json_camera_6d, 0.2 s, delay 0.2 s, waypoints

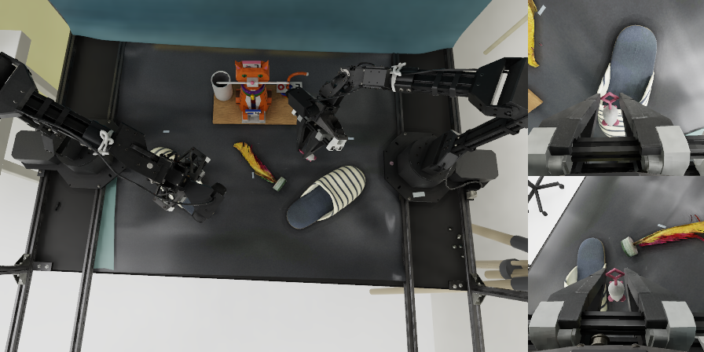R 97 -63 834, -43 74 52, -53 -67 53, 20. L -181 17 839, 9 14 99, -59 80 -6, 21. Camera 943, 1 -23 -97
{"right": {"position": [0.097, -0.063, 0.834], "rotation": [-0.736, 0.046, -0.675, -0.526, -0.667, 0.528], "gripper": 0.020}, "left": {"position": [-0.181, 0.017, 0.839], "rotation": [0.800, 0.579, -0.156, -0.593, 0.803, -0.064], "gripper": 0.021}}

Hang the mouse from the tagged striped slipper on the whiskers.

{"right": {"position": [0.099, -0.102, 0.834], "rotation": [-0.631, -0.099, -0.769, -0.457, -0.753, 0.473], "gripper": 0.010}, "left": {"position": [-0.189, -0.029, 0.816], "rotation": [0.814, 0.466, -0.347, -0.503, 0.864, -0.020], "gripper": 0.008}}
